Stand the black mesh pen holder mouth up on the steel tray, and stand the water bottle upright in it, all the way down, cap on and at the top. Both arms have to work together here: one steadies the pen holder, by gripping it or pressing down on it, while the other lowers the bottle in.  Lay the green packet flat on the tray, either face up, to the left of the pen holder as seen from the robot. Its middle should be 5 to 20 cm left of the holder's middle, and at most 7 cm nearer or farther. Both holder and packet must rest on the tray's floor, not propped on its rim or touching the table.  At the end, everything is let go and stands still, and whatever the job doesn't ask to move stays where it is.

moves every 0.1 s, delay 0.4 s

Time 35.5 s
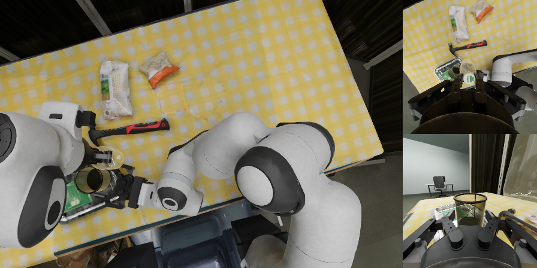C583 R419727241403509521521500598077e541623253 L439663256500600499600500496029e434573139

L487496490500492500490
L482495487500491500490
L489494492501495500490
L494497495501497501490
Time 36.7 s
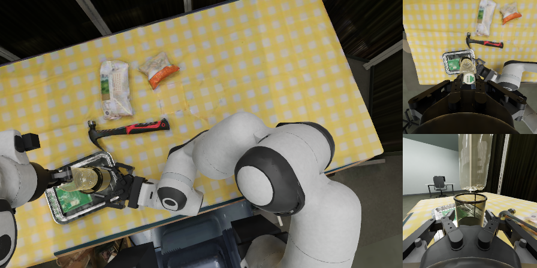C583 R419727241403509521521500598077e541623253 L422662243500600500596500527029e436576126

L499497500
L500496500
L500496500
L500496500
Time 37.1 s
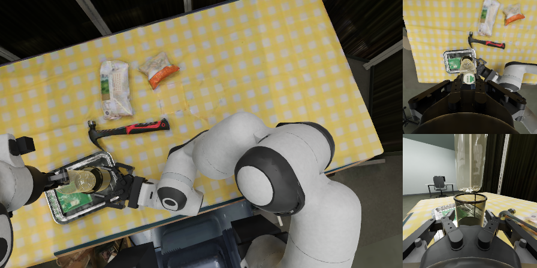C583 R419727241403509521521500598077e541623253 L420663242501600499595500531029e436576125

L500496500
L500497500
hold
hold
hold
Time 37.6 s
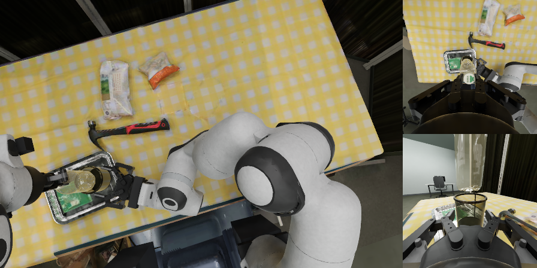C583 R419727241403509521521500598077e541623253 L420662242500600500595500531029e436576125

L497505501
L494511502
L495517502
L498519502
L501521501
L501523501
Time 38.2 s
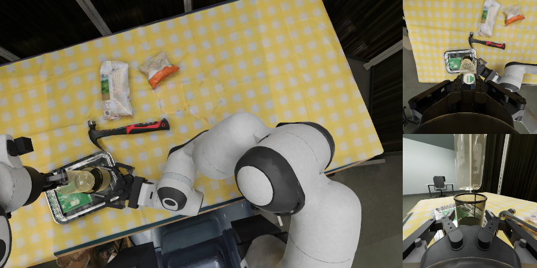C583 R419727241403509521521500598077e541623253 L419663242500600499595500531029e436576125

L500527502
L500528502
L499526502
L500522501
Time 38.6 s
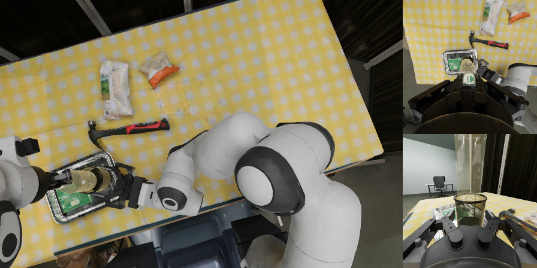C583 R419727241403509521521500598077e541623253 L419672242500600499595500531029e436575128

L500518501
L500509501
L500508501
L500508501
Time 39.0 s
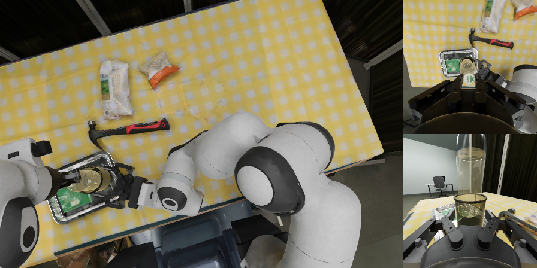C583 R419727241403509521521500598077e541623253 L419681242500600499595500531029e436574132

L501511501
L501510501
L500505501
L500504500
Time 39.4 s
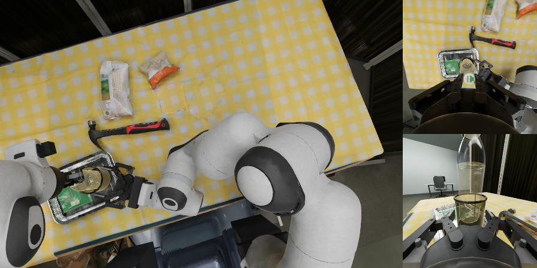C583 R419727241403509521521500598076e541623253 L418686242500600499595500531029e436574135

L500507500
L501509501
L500506501
L500502501
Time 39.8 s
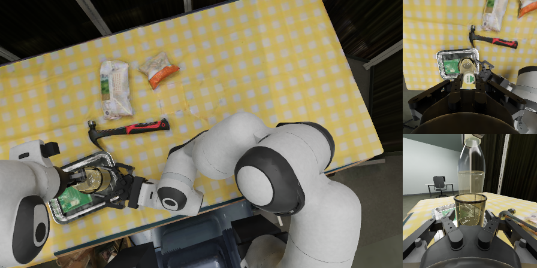C583 R419727241403509521521500598076e541623253 L419688242500600499595500531029e436574136

hold
hold
hold
R500500500500500500514 L501500500500501500531
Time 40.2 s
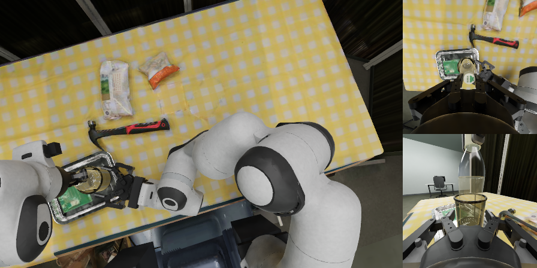C583 R419727241403509521521500598076e541623253 L419691242500600499595500531029e435573138

R500500500500500500509 L500500500500500500531
R500499500500500500509 L500499500501500500531
R499496500 L500500499500500500523
R501493499 L501489499500500500515
R505495499 L501478499500500500506
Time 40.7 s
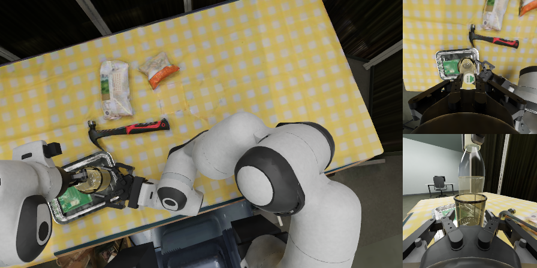C583 R420728241403509521521500598079e541623253 L419691242500600500595500531033e435573138

R514493498 L501472499
R517491496 L500479498
R518490496 L500487499
R509493498 L500494499
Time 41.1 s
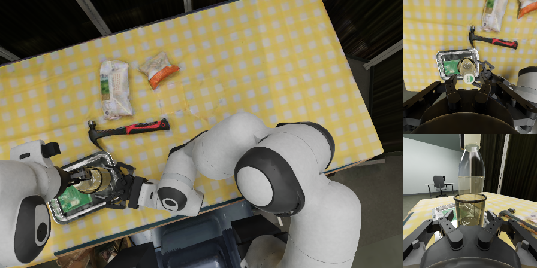C583 R420727240403510521521500598085e542623253 L419688243500600500595500531060e436574136

R506495498 L501493498
R505495498 L501494498
R508494498 L501492499
R508494499 L500493499
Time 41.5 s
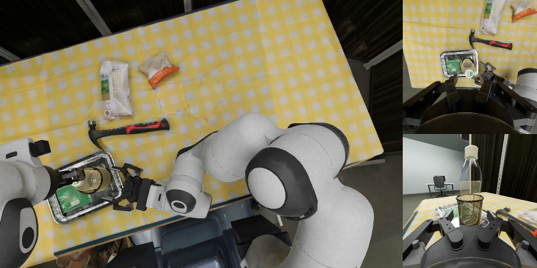C583 R427725239403510521521500598085e546619252 L418678243500600501595500531060e437575131

R507495498 L500494499
R506495498 L500494499
R506494498 L501494499
R504495499 L500497499
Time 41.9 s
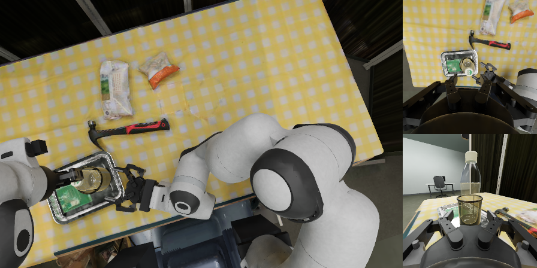C583 R429724239403510521521500598085e548617251 L419675242500600501595500531060e437575129

R501497499
hold
hold
hold
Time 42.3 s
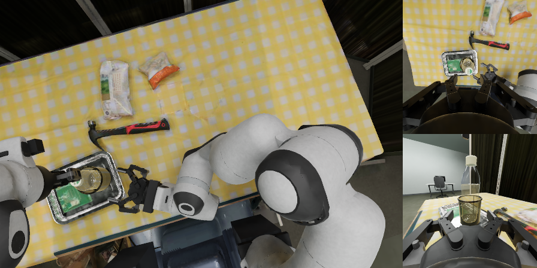C583 R432723238403510521521500598085e549616251 L419673242500600501595500531060e437575129

hold
hold
hold
hold
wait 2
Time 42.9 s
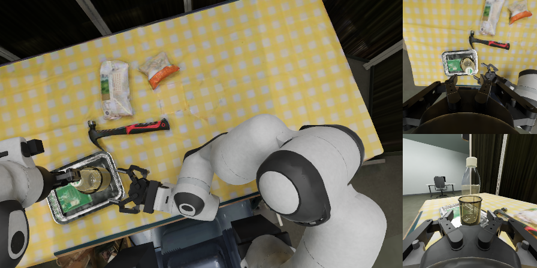C583 R432722238403509521521500598085e549616250 L418673242500600500595500531060e437575128

hold
hold
hold
hold
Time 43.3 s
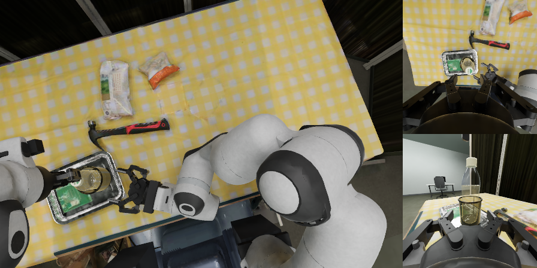C583 R432722238403509521521500598085e549616250 L419673242500600500595500531060e437575129

hold
hold
hold
hold
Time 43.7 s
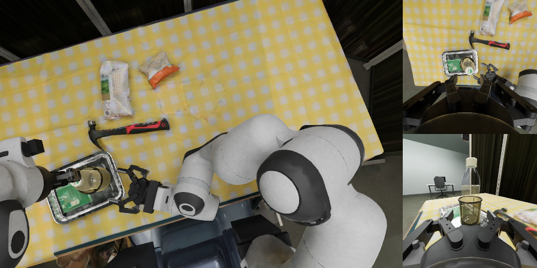C583 R432722238403509521521500598085e550616250 L418673242500600500595500531060e437575129

done
